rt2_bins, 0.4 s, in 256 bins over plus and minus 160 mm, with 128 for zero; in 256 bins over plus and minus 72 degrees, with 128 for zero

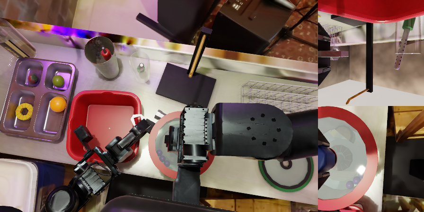R 234 -28 197, 0 0 -100, -8 100 0, 40. L 270 81 138, 80 -60 2, -1 2 100, 42. Camera 183 25 802, 22 4 -97, 17 -99 0

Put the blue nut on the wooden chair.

0 128 128 129 128 129 186 175 128 128 128 128 128 128 255
